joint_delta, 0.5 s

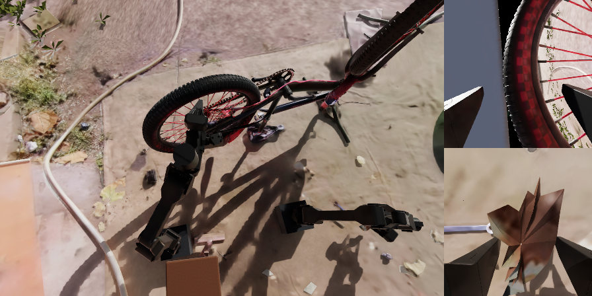R joints -106 124 77 -43 0 -46, -103 -673 67, 0 0 -100, -86 -51 0, 57. L joints -42 87 108 -17 -23 98, 375 68 648, 95 -32 6, 9 8 -99, 86. Camera 20 64 1237, 34 -6 -94, -19 -98 0

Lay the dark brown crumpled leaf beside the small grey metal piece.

R419663734430502350497 L500500500500500500499
